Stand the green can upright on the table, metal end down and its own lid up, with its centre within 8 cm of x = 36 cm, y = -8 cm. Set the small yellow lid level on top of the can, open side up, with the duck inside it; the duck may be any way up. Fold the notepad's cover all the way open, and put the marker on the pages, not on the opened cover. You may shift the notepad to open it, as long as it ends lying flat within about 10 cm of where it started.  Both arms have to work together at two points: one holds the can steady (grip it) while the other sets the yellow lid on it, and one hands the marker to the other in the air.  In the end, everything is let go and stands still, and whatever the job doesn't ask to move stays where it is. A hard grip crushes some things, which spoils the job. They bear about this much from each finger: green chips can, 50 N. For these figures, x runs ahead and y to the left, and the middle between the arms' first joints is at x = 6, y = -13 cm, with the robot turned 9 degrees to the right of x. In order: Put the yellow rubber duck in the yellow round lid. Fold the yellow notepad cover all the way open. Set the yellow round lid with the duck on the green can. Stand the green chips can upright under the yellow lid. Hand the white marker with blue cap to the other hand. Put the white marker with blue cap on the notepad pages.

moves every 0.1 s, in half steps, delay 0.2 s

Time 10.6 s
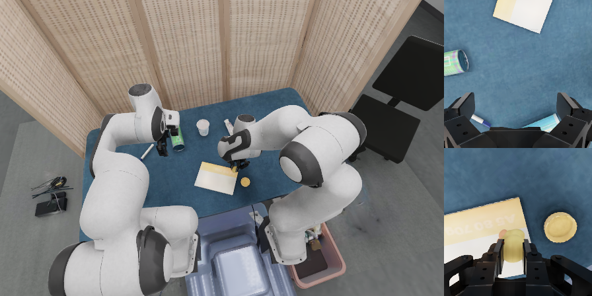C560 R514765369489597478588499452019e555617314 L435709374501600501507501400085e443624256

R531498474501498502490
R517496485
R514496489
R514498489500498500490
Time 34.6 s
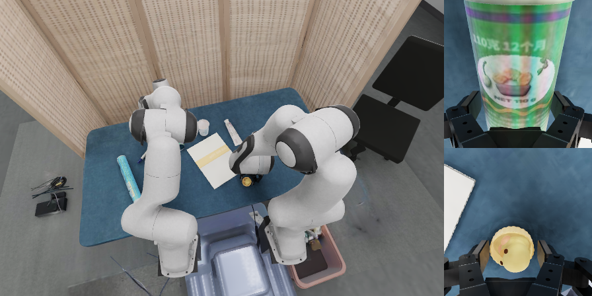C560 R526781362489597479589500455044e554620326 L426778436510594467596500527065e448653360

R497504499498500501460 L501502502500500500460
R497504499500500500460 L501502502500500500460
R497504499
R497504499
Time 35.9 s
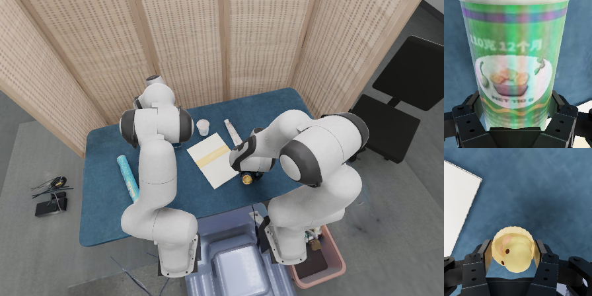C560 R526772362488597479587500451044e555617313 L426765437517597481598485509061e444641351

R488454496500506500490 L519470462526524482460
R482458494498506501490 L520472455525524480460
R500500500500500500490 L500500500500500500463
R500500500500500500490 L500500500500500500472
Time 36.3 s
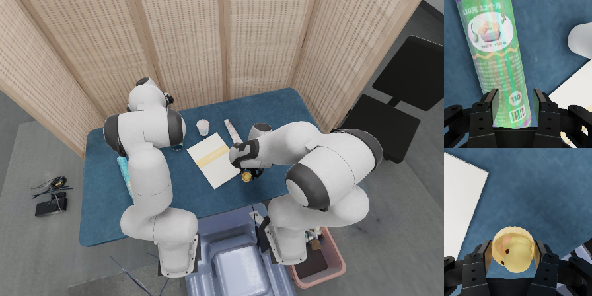C560 R524764362487597480585500447044e556616302 L430758431528596495595472487028e441633342

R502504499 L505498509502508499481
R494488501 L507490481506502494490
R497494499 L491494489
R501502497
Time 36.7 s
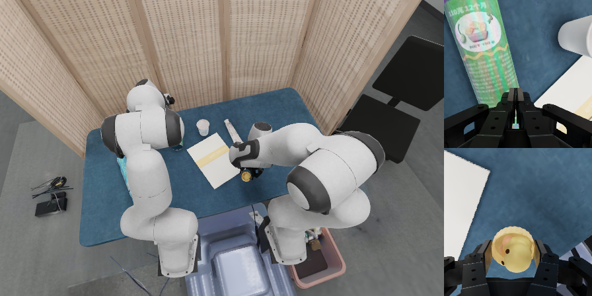C560 R524763362487597480585500447044e557616300 L429758431528596496595472487001e440632340

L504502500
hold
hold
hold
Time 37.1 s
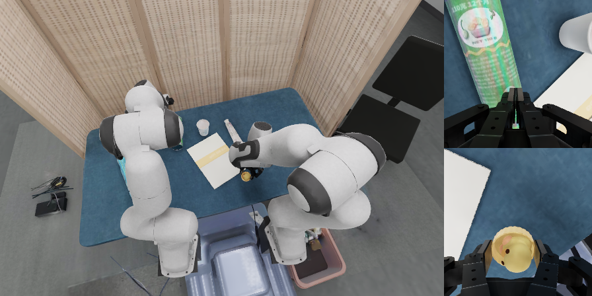C560 R524764362487597480585500447044e557616300 L430758431528596495595472487001e440631339

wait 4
L497504507490496506540
L493510516481490514540
L493512527476488519540
L494512529479490520540
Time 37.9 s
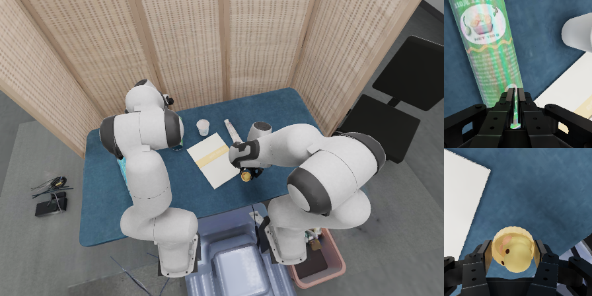C560 R524764362487597480585500447044e557616300 L429759432524597490597476492013e441633342

L492512521478490518540
L489510521478488518540
L492516521476488519540
L494518520478488518539
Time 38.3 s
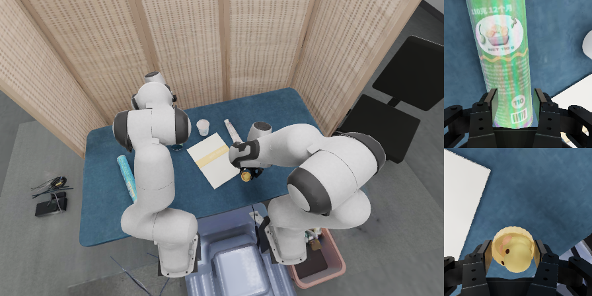C560 R524764362487597480585500447044e557616300 L428761436512596476599489503047e445640350

L497528514484492512530
L495536510491496508522
L496542500495498503513
L499538498498498501505
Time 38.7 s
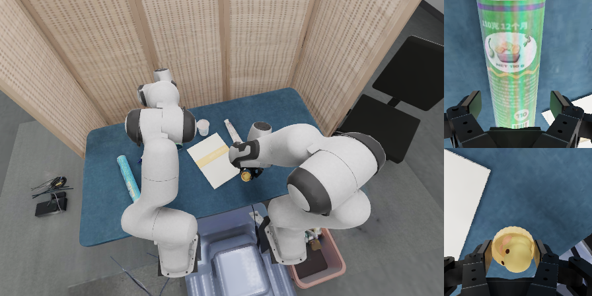C560 R524764362487597480585500447044e557616300 L427767439504594466599499510080e447649357

L501530497
L501524497
L502520499
L503514501
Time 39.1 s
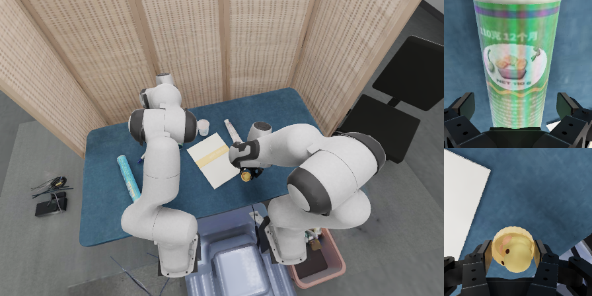C560 R524764362487597480585500447044e557616300 L426773438504594465599500511085e448652359

L502514499
L502514499
L502518499
L503514501
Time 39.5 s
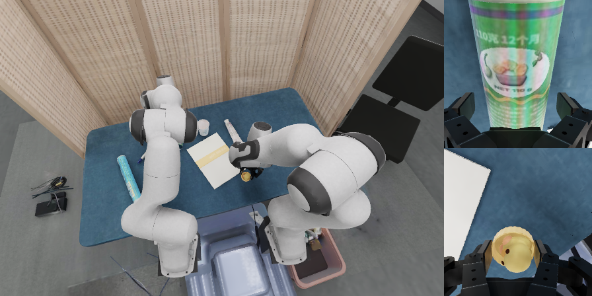C560 R524764362487597480585500447044e557616300 L427776437504594465599500511085e448653360

L501510502502500499460
L500508500502500499460
L502508499499500498460
L502504499499500498460
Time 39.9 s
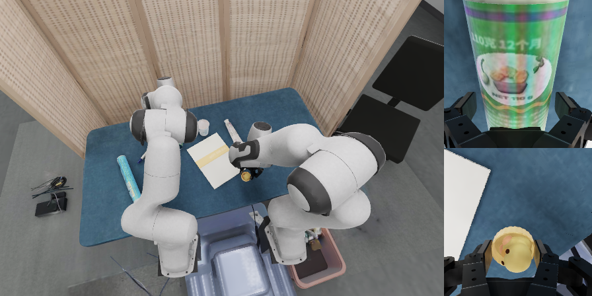C560 R524764362487597480585500447044e557616300 L427778437503594466599500511073e448654360

L501502502500500500460
L501502502500500500460
L501502502500500500460
hold
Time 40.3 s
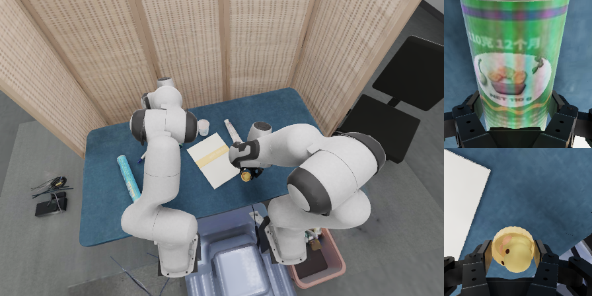C560 R524764362487597480585500447044e557616299 L427778437504594465599500510065e447653360

hold
R490488499500502500490 L501474502511510491490
R482476497 L501444502520518483490
R476466496500504500490 L501422495524520478490
R479468496500506500490 L501424490522522479490
R479472496500506500490 L509448488524522478490
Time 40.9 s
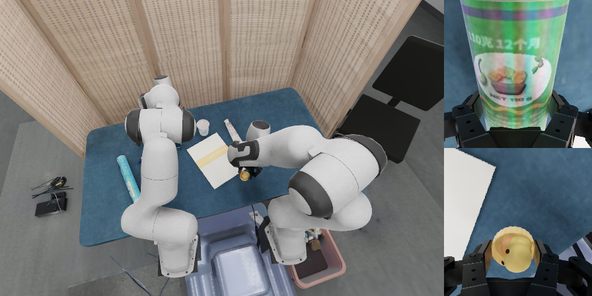C560 R520760362487597480584500446044e557616296 L427768438510596475599490499065e445646355

R479472496 L514458477524522478490
R478470495500504500490 L515466463524520478490
R479470496500506500490 L519470458522520479490
R479470496500506500490 L525484449524522478490
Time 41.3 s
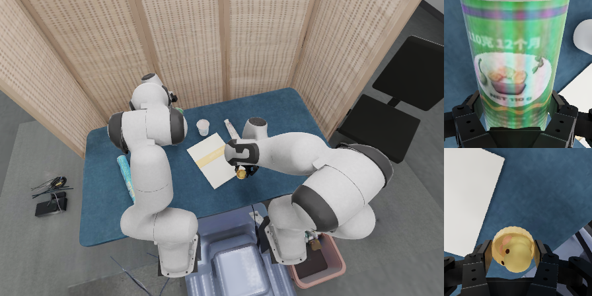C560 R516754362486597480582500443044e558617290 L429758434521597489595477479065e441634343

R479470496500506500490 L528490446525522480490
R478470495 L527496437525520480490
R478472495500504500490 L530496435525520480490
R477472497498506501490 L530498435524522478490
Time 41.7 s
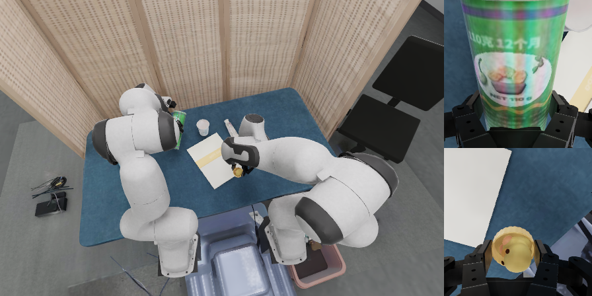C560 R511747361486597481580500440044e559618284 L435756422537593502584468457065e438626330

R479470496 L530498435524522478490
R479470496500504500490 L530496437524520478490
R478470495500506500490 L531494436525520480490
R478472495 L530496435525522480490
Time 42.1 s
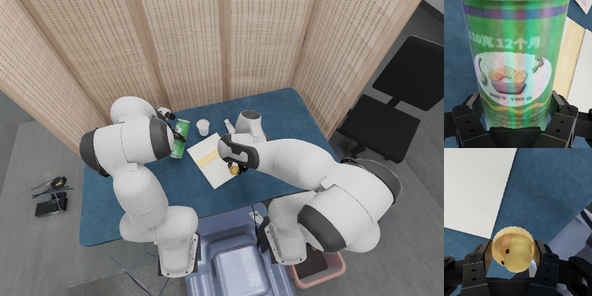C560 R507742361485597481578500437044e559618281 L440756410550586510572465440065e436622322

R479472496500504500490 L530496435524520478490
R480472498500506500490e493508476 L529496436524520478490
R479470496500506500490e493508474 L529496436524522478490
R479470496 L530494437524520478490
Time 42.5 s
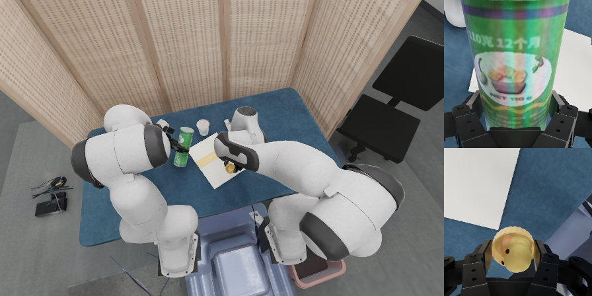C560 R503736361484597482576500435044e560619278 L446756396564576515556468424065e435619315

R479472496500504500490 L528496438524520478490
R481472495500506500490 L529496436525520480490
R481472495 L530496435524522478490
R479470496500504500490 L529494436524520478490
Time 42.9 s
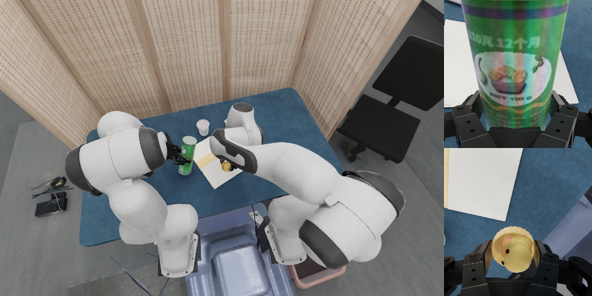C560 R498731361483597482573500432044e559620275 L453755383577562515538475411065e434618312

R479472496499506498490 L527494437522520479490
R481474495 L523498441522518482490
R485478495500504500490 L522498451518516484490
R489484497 L516498462515514486490
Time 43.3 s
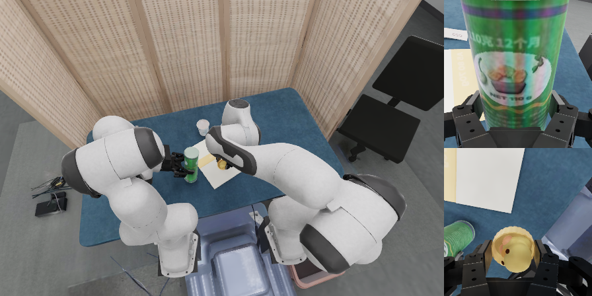C560 R494725360483597482571500430044e559621273 L459755370587548511520486403065e432619313

R493492497 L508496479507508493490
R493492497 L506496482506504494490
R493492497500502500490 L507496481507506493490
R493490497 L511498477509506492490
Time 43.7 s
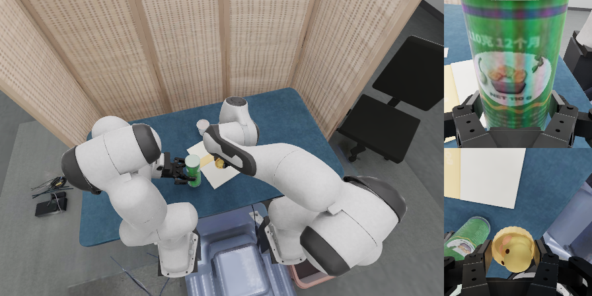C560 R492722360482597483570500428044e559621273 L461754364591541508512493401065e431620315

R495492496 L506500482506504494490
R495494496 L506496487506504494490
R495494496 L506496487506506494490
R496494498500502500490 L505498485504504495490
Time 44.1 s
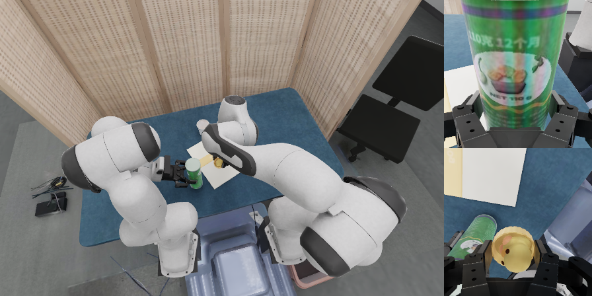C560 R491721360482597483569500428044e559621272 L463754360592538506508497400065e430620316

R496492498 L505498485504504495490
R498496497 L504496491
L501498497
hold
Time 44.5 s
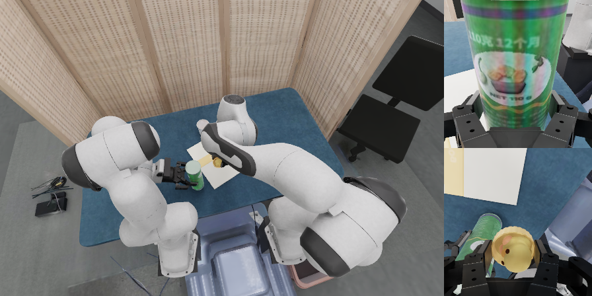C560 R490720360482597483569500427044e559621272 L464754358593535505505499400065e430621317

hold
hold
hold
hold
hold
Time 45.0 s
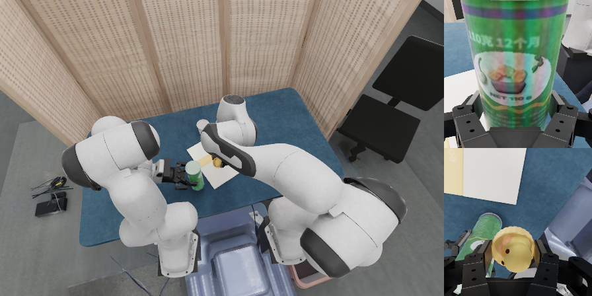C560 R490720360482597483569500427044e559621272 L464754358593535505505500400065e429621318

hold
R471500499 L502512499
R442500498 L502524499
R423502498 L501528502
R427504500 L500522504
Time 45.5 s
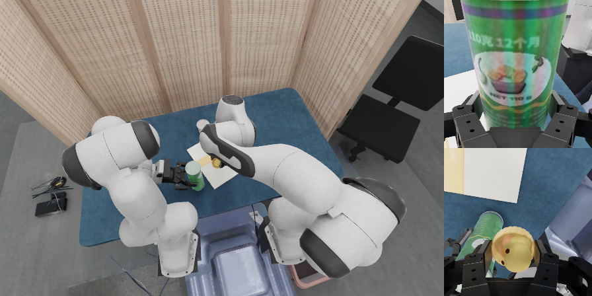C560 R485719359482597483569500428044e558621274 L464756357594535505505500400065e429621320

R437504501 L500514504
R446502500 L501510502
R459502502 L501508502
R479502504 L500504504
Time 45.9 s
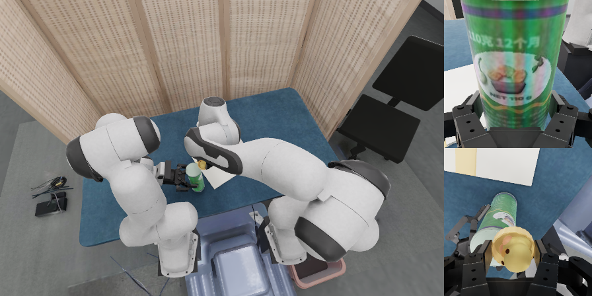C560 R471720358482597483569500428044e555619281 L464760357594535505505500400065e428624324

R480502503 L499504503
R480502503
R475500501
R480502503 L501502502
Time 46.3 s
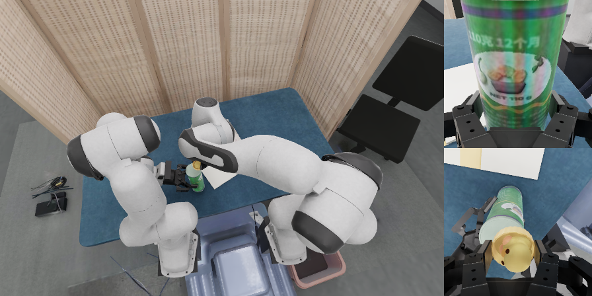C560 R467720358482597483569500427044e554618285 L464760358594535505505500400065e428624325

R484502505
R483502503
R483500503 L501502502
R485500502
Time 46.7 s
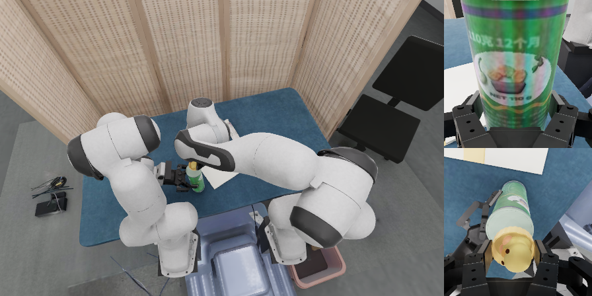C560 R463720358482597483569500427044e553618288 L464760358594535505505500400065e428624326

R492502502
R497502502
hold
hold
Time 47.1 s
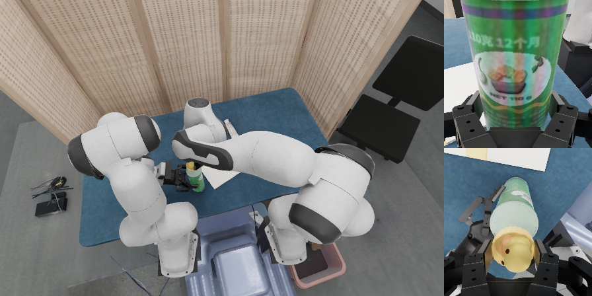C560 R462720358482597483569500427044e552618289 L464761358594535505505500400065e428624326

hold
hold
hold
hold
hold
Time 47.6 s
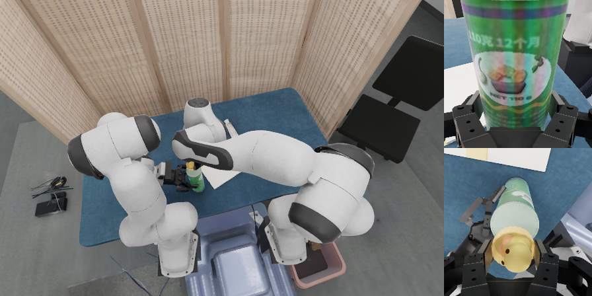C560 R461720358482597483569500427044e552618290 L464761358594535505505500400065e428624326

hold
R502518499 L500502500
R503532501
R504538500
R503520501
R501512502 L500502500
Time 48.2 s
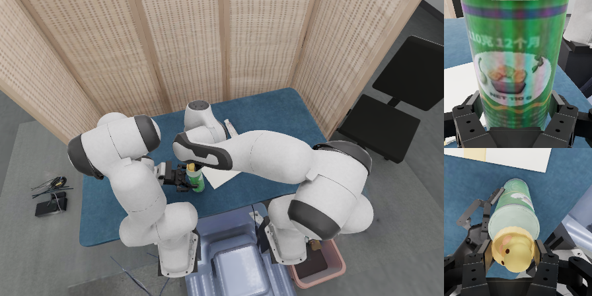C560 R462726358482597483569500427044e552617291 L464761358594535505505500400065e428624326

R500514500 L500504500
R503518501 L500504500
R503512501 L500504500
R501508502 L500504500
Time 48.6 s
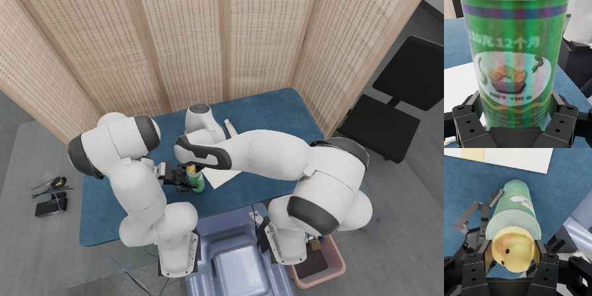C560 R462728358482597483569500427044e551617293 L464761358594535505505500400065e428624326

R501510502 L500504500
R501512502 L500504500
R501510502 L500504500
R501506502 L500504500
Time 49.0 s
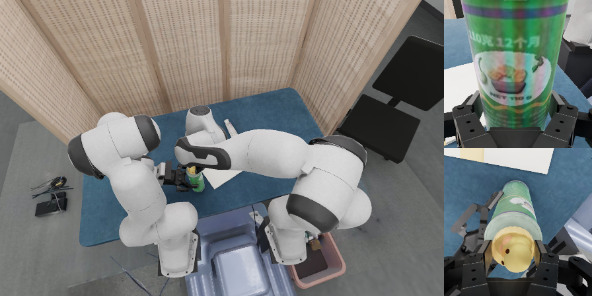C560 R462730358482597483569500427044e551617294 L464761358594535505505500400065e428625326

R503506501 L500504500
R503504501500500500521
R503504501500500500521
R503504501500500500521
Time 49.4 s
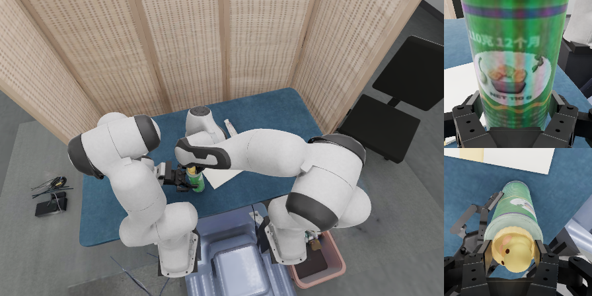C560 R462731358482597483569500427044e551617295 L464761358594535505505500400065e428625326

R501502502500500500514
R501500502500500500506
hold
hold
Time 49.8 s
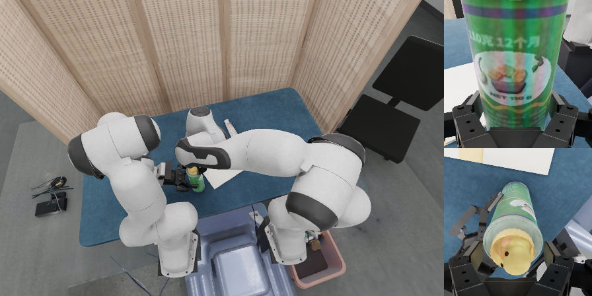C560 R462731358482597483569500427065e551617295 L464761358594535505505500400065e428625326

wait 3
R504482502 L500504500501500502518
R506466506 L497504499501500502518
R511456510 L490502499500500500520
R512460509 L483500499500500500514
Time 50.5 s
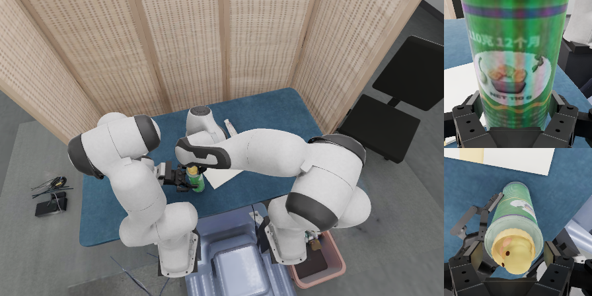C560 R463727359482597483569500427065e551617293 L464761358594535505505500400075e427625326

R516468511 L456494497500500500506
R516468514500502500500 L436492495
R519474519500506500500 L427488495
R522480521500506500500 L430490496
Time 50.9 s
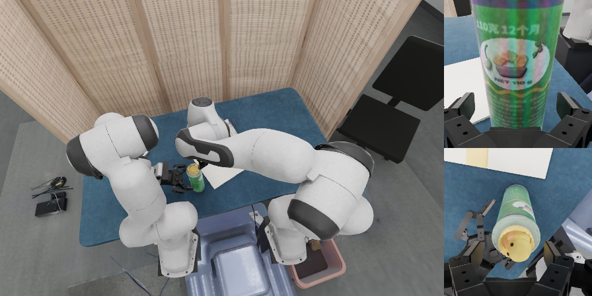C560 R465721362482597483568500427065e552617290 L456761358593535506506500400085e425625326

R525486525500506500500 L436496506497496502500
R526486527500506500500 L436498514494490506500
R519494528500508500494 L439502523491484512494
R514502527500508500494 L441504529490480518494
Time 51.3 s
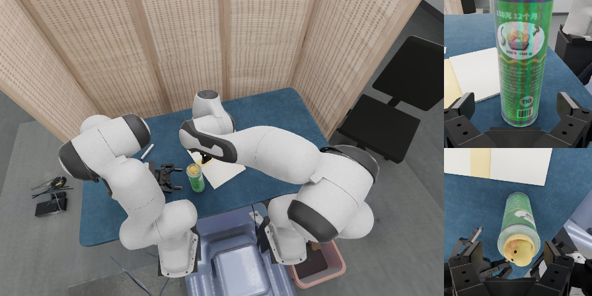C560 R470717368481597484564500423064e553618289 L440760360592538510512498401084e421625324

R508510528500508500495 L443504537489476521492
R503512531500508500500 L445502536490476518500
R500516531500508500500 L445506536489476516493
R497518530500508500500 L443506537489476516495
